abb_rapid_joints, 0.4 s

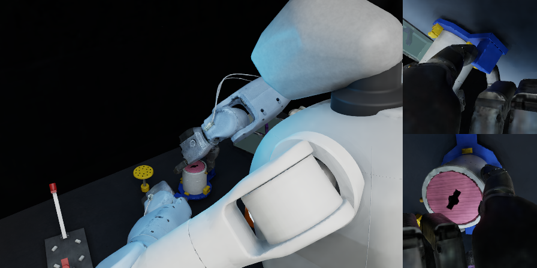R joints 101 -23 -30 92 -127 24 -9, 489 -35 92, 39 -33 -86, -66 -75 -1, 73, tips -63 -51 200, -63 -138 201, -27 -76 98, -7 -80 92, 11 -87 83. L joints 48 -43 14 90 -93 -16 -21, 465 55 33, 16 -63 -76, 97 24 0, 19, tips -46 82 195, -46 111 195, -22 76 100, -3 78 94, 16 85 83. Camera -194 547 797, 63 -56 -55, -66 -75 0
T_ROB_R: MoveAbsJ [101.5,-22.9,-30.0,92.1,-126.7,23.6,-8.9], vmax, fine, tool0;
T_ROB_R: g_MoveTo 73.2;
T_ROB_R: Set_thumb [-63.3,-50.7,200.5];
T_ROB_R: Set_index [-63.4,-137.9,201.1];
T_ROB_R: Set_middle [-27.3,-75.5,98.0];
T_ROB_R: Set_ring [-7.1,-79.9,92.4];
T_ROB_R: Set_little [10.7,-87.2,83.2];
T_ROB_L: MoveAbsJ [48.4,-43.3,13.9,90.4,-93.3,-15.7,-20.7], vmax, fine, tool0;
T_ROB_L: g_MoveTo 18.8;
T_ROB_L: Set_thumb [-45.5,82.1,194.6];
T_ROB_L: Set_index [-45.6,111.2,195.3];
T_ROB_L: Set_middle [-22.1,75.8,99.7];
T_ROB_L: Set_ring [-2.7,77.7,94.4];
T_ROB_L: Set_little [15.7,84.6,83.3];

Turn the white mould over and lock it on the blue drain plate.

T_ROB_R: g_MoveTo 57.2;
T_ROB_R: Set_thumb [-63.3,-50.5,200.4];
T_ROB_R: Set_index [-63.1,-137.3,201.2];
T_ROB_R: Set_little [10.6,-87.3,83.2];
T_ROB_L: MoveAbsJ [46.8,-43.2,13.8,93.5,-94.8,-19.0,-27.2], vmax, fine, tool0;
T_ROB_L: g_MoveTo 0.0;
T_ROB_L: Set_thumb [-45.7,82.0,194.8];
T_ROB_L: Set_index [-45.5,111.0,195.2];
